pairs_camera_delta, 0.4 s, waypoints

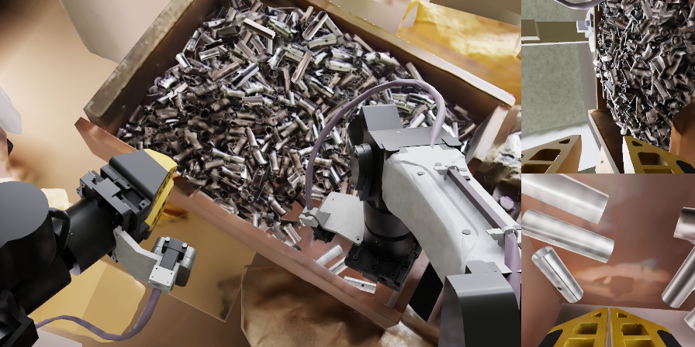R 160 119 707, 16 54 82, 53 -75 40, 0. L -102 3 595, 63 -52 58, -23 59 78, 27. Camera 702, 0 -37 -93

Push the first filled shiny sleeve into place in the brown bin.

R: position x=-5 y=+2 z=-19 rotation rx=-5.6 ry=-0.3 rz=+0.8 | L: position x=+0 y=+0 z=+0 rotation rx=+0.1 ry=+0.0 rz=+0.0 grip=+1
